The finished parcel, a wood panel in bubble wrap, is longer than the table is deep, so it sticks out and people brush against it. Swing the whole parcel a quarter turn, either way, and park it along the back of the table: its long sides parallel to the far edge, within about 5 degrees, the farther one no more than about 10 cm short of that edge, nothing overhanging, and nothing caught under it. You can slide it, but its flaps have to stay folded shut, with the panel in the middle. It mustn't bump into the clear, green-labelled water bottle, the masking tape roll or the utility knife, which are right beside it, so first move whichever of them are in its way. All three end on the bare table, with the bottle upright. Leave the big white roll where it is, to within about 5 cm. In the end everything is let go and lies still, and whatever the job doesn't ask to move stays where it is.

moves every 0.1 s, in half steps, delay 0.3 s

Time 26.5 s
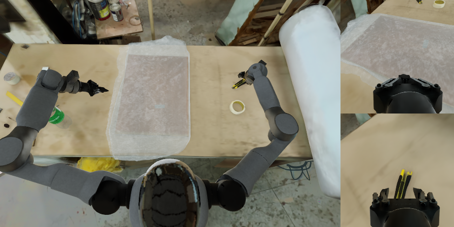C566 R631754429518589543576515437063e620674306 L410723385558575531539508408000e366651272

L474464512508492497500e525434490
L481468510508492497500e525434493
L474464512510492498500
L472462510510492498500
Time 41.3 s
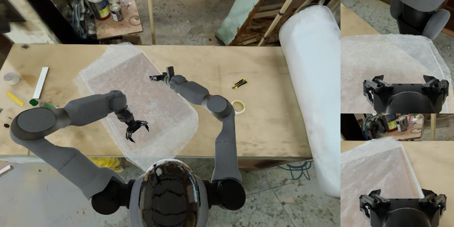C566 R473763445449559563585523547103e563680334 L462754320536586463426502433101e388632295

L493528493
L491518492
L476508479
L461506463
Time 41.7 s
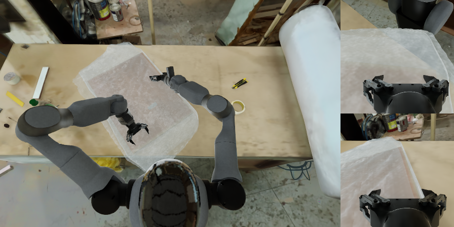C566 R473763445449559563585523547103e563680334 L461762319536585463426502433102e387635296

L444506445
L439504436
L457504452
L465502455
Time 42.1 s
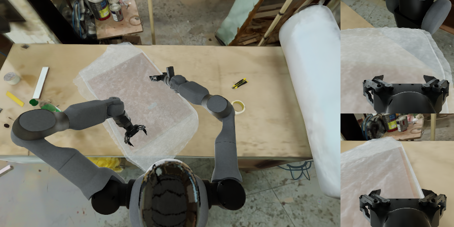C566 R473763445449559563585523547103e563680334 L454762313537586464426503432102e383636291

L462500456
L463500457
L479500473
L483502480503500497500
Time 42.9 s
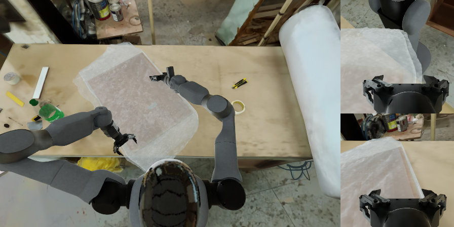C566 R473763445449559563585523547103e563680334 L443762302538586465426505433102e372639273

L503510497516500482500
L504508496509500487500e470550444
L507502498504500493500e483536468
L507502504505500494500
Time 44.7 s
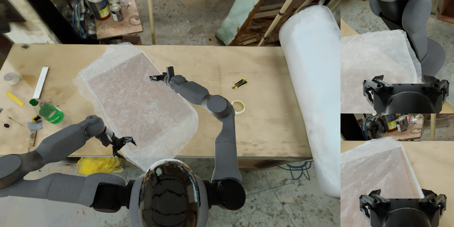C566 R473763445449559563585523547103e563680334 L445764302549583474428522435102e362655257

R475506477495498503500 L506504502e496522504
R469506475492496503500 L509504502
R464508474495494503500 L510504501497496500500
R459508471495494503500 L513502501
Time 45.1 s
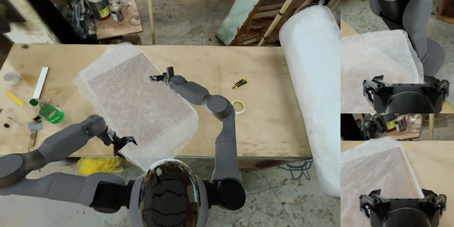C566 R473763445451559564586523545103e563680334 L446765302548584474427521435102e362657258

R453508472496492504500 L516502500499496499500
R447508469496492504500 L520500499498496496500
R441508470496490504500 L527500497497494495500
R436508470499488504500 L532500497498494493500
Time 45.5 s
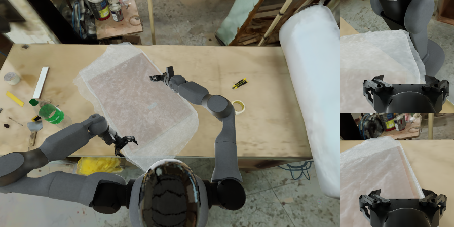C566 R473763444451560563586523545103e563680334 L447765302547584473428520434102e362657260

R434510469498488506500e479522500 L537500498498494493500
R433510467498486506500e479522500 L541500496497494492500
R500500500500500500500 L500500500500500500500
R500500500 L500500500500500500500
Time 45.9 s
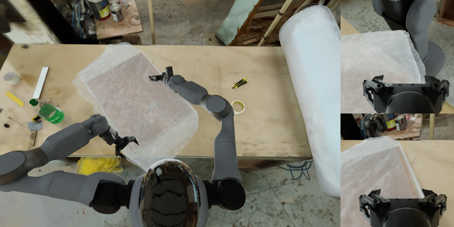C566 R471764445450559563586522547103e562681334 L448765302548583472429519433102e362657261

R505502497 L490502502
R504500498 L493504502
L493502502e500500497
L494502500
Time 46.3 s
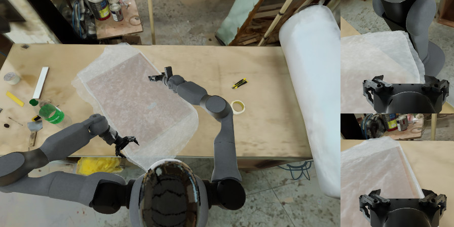C566 R471764445450559563585522547103e562681334 L448764302549583472429519432102e361658260

L494504500
L494504500
L494504500
L494502500
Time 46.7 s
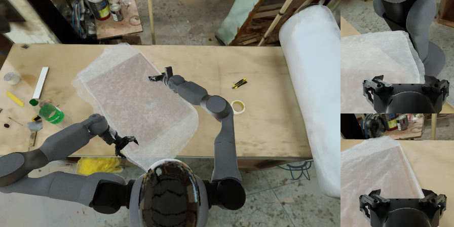C566 R471764444450559563585522547103e562681334 L448764302549583472429519432102e361658259

L496502502
R501498501500498500500 L494502498
R504498501 L494500495
R507496504500498500500 L497496482501498499500
R510494506501496499500 L502494470501498496500e496496462
R513492509504496493500 L527494454498500493500
R515488510508500485500 L544494448
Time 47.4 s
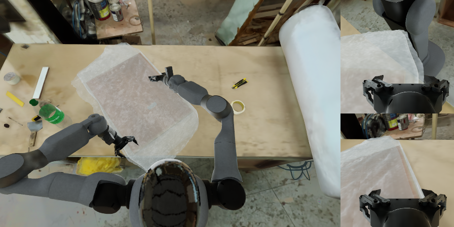C566 R471763444449560562585523548103e562681334 L446764302549583474430519432102e361658258

R513482512512502481500 L561494450495500493500
R506482508513500479500 L571494453492498491500
R506488508510500485500 L558494468494498489500
R506488508509500490500e500498500 L559494470494500489500
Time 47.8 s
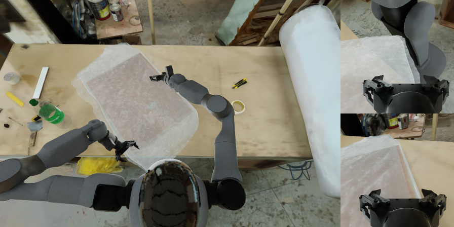C566 R473762445454562563586513550103e562679334 L453764293551581473431520430102e360661254

R508488509509500487500e503498500 L568496472491498489500
R506488508507500493500 L559494475494498489500
R500500500500500500500 L500500500500500500500
R500500500500500500500 L500500500
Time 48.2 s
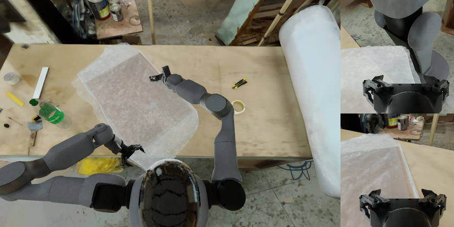C566 R473761445459563566586503551103e561677334 L458764290553580471432520429102e359666253

R504498504 L515500495
R506496508 L511498496
R508496509 L508498497
R508494509 L508498497
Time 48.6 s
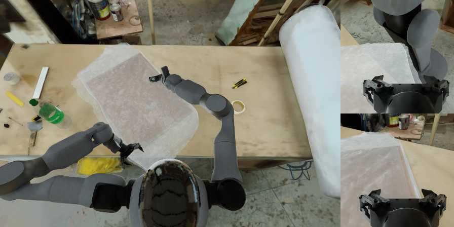C566 R472762444458563565586504552103e561677334 L457765291552581472432519430102e359666254

R506496505 L508498497
R504496504 L508496497
R503498503 L507496495
L507496495
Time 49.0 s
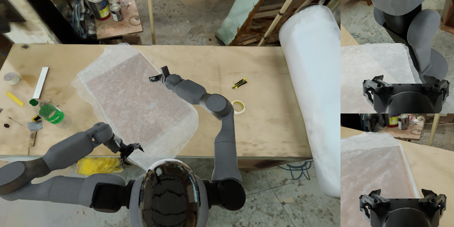C566 R473761444459563566586503551103e561677334 L457765291552580471432519430102e359667253

L507498495e498510496
L507498495e498512496
L507498495
L507498495
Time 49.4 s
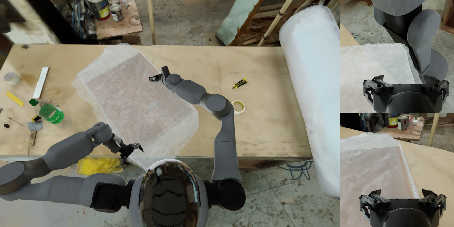C566 R473761444459563566586503551103e561677334 L457764291552580472432519429102e359667253

L507498495
L507498495
R503494505501502499500 L507488495
R505488510503502497500 L507480495
R504484511505502497500 L507474498
R501484511505502497500 L508472499
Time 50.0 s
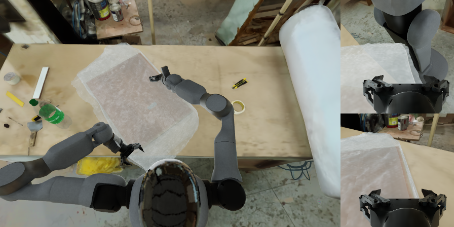C566 R474761445459563567586502551103e561676334 L457764291552580471432519429102e359666253

R496492504 L507482498
R494498500 L507492498
L508494497
R496500499 L508494497
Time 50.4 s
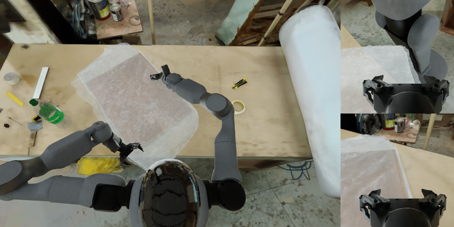C566 R475758447462561569587499549103e561676334 L457760291552580471432519429102e360662253

R496500499 L507494498
R494500498 L507494498
R497500497 L506496500
L504498498
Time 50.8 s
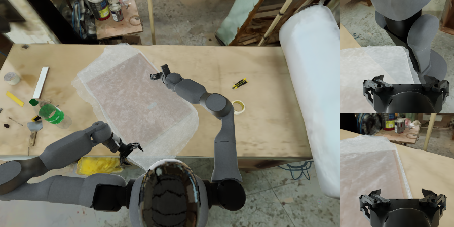C566 R475758447462561569587499549103e560676334 L457760291553580471432519429102e360661253

hold
Le506474511
Le514446523
Le520436529
Le523434531
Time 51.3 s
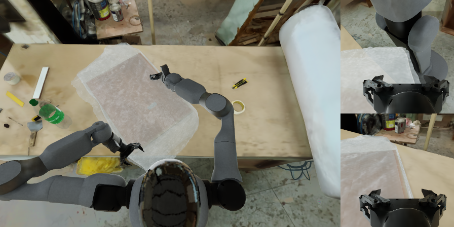C566 R475758447462561569587499549103e560676334 L458760291553580471432520429102e361657255

Le529428536
Le535424542
Le541422544
Le545422545
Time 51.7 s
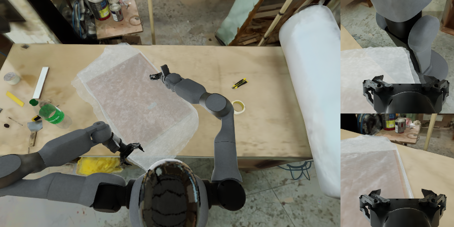C566 R475758447461561569587499549103e560675334 L458760291553580472432520429102e365647260

Le550424547
Le554426548
Le558428549
Le551442542
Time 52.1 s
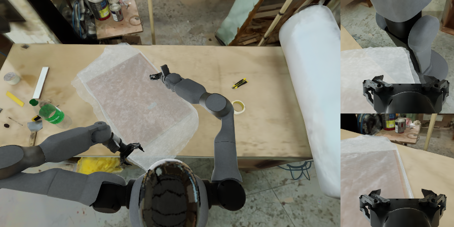C566 R475758447461561569587499549103e560675334 L458760291553580471432520430102e370637265

hold
hold
hold
hold
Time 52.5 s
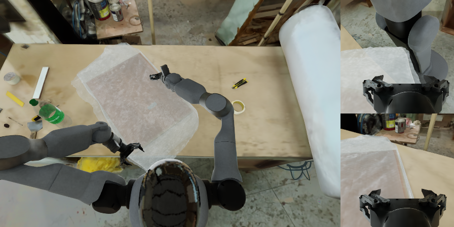C566 R475758447461561569587499549103e560675334 L458760290553580471432520430102e376629270

hold
hold
hold
hold
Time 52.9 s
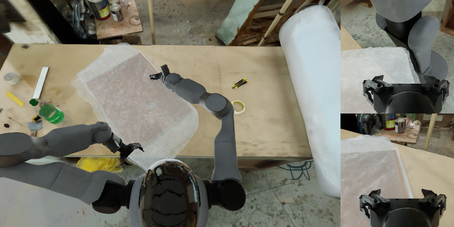C566 R475758447461561569587499549103e560675334 L458760290553580471432520430102e378628271

hold
hold
L507500498
R500502500 L514500493500498497500
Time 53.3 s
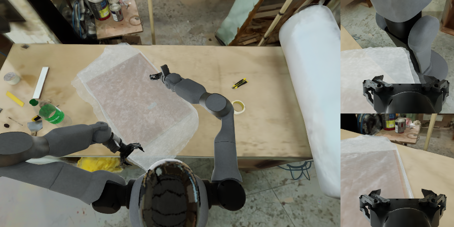C566 R475758447461561569587499549103e560675334 L458760290553580471432520430102e378627272

R499502499 L532500485
L548500479501498493500
R497502497 L559498475501498490500e482530505
R497502497 L559498472498498490500e482532508
R496502499499500501500e506514500 L551500476498498490500
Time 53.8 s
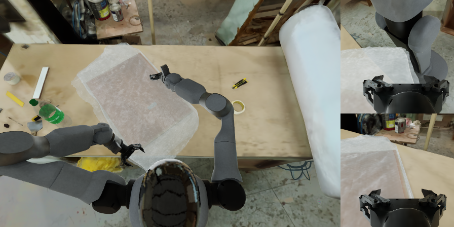C566 R475758447462561569587499549103e560676334 L461761289553580472433520429102e378629273

R496502499e506516500 L537502485499498492500
R499504499 L525504496501498493500
L519504503
R499502499 L516502509
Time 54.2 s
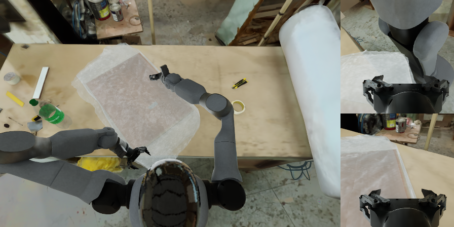C566 R474759446461561569587500550103e561677334 L469763285557578473435523428102e375634275

R497502497 L515498516
R497502497 L517496520
R498502496499498501500 L515498522
R498502496 L515498522
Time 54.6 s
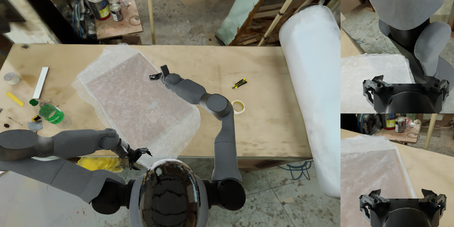C566 R474759446461562569587500549103e561677334 L471763285558576472435523428102e375636278

R500500494 L515498522504496498500
R499500492 L518498524504496496500
R499500492 L523498526504494496500
R499498492 L527498530503494497500
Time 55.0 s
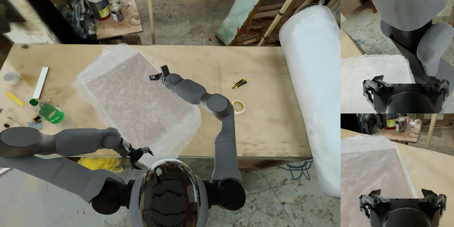C566 R474759445461562568587500550103e562677334 L473763285558576471435523428102e376636280

R499496489 L532498531503494497500
R501496487e518504497 L535498533503492497500
R502496486e521506497 L536498535503492497500
R502502480 L542496537502492494500
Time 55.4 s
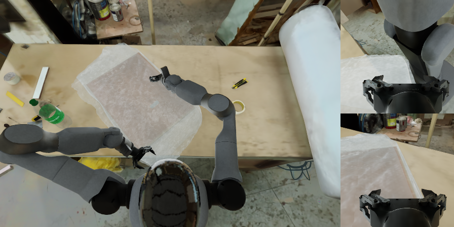C566 R474760443461562568587500550103e564677334 L477763287559575472436523426102e377637284

R503502476 L546496538502490494500
R503500476 L548498540502490494500
R504496477501500501500 L551496539502490494500
R507498474 L554496542501490493500
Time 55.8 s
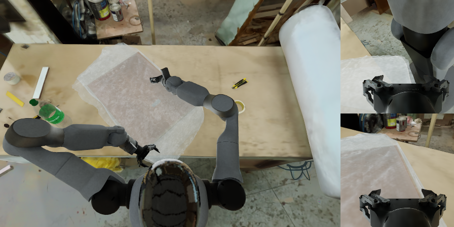C566 R475760439461562568587500550103e568677333 L485764291562573473440522423102e381639291

R507498471 L558496543501490493500
R510498471 L558496546501488493500
R511498470501500501500 L560494547501488493500
R514498472 L558496549502486494500
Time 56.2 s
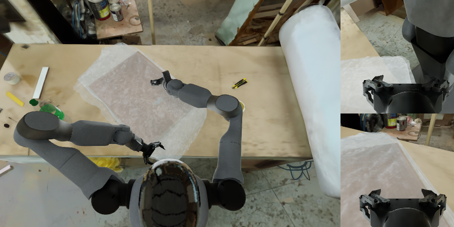C566 R477759434461561568587500550103e573676332 L495764296566571476446523419102e386641299

R515500471 L557496550502486494500
R517500472 L557494550501488493500
R518502473503500500500 L556494552501488493500
R521502476 L556494555502486494500
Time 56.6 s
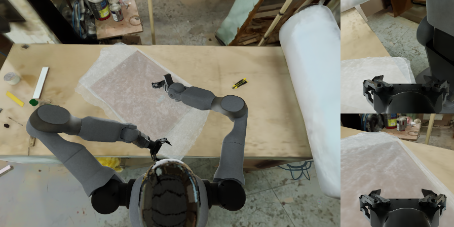C566 R480759429460561569587501549103e578674331 L505764302570568480453523415102e391644306

R526502477 L554496556502484494500
R529498483 L553496558504484493500
R530500487 L553494558504486493500
R535500494501502501500 L552494559502484494500
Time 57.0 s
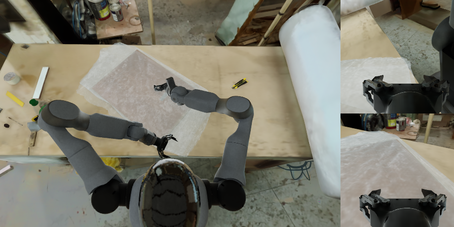C566 R484759425460560569587500549103e583673330 L514764307573566484460523411102e396647312

R540500498 L552494562502484494500
R543500503e519482490 L549494562502484494500
R543500506503502500500e518480492 L548494564502484494500
R546502509 L546494565502482494500
